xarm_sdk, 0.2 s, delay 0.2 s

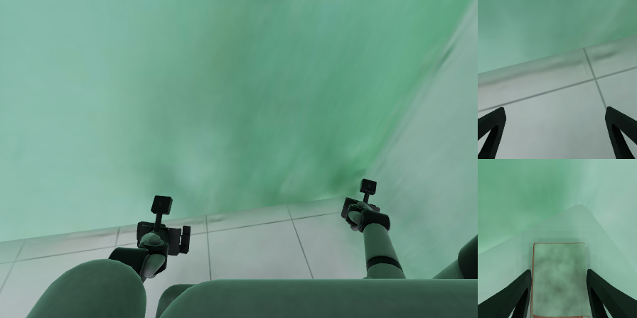R 532 -351 22, 66 -25 -71, -36 -93 0, 48. L 388 253 129, 67 -7 -74, -11 -99 0, 89. Base. Camera 65 60 750, 70 0 -71, 0 -100 0
right.set_servo_cartesian([532.4, -350.7, 21.8, -179.6, -44.6, -21.3])
right.set_gripper_position(458)
left.set_servo_cartesian([387.7, 252.8, 129.4, 179.9, -42.1, -6.2])
left.set_gripper_position(844)
base.move(0.0, 0.0, 0.0)

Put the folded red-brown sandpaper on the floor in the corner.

right.set_servo_cartesian([537.4, -352.2, 18.0, -179.6, -44.9, -21.3])
right.set_gripper_position(362)
left.set_servo_cartesian([387.6, 252.8, 129.3, 179.8, -42.1, -6.2])
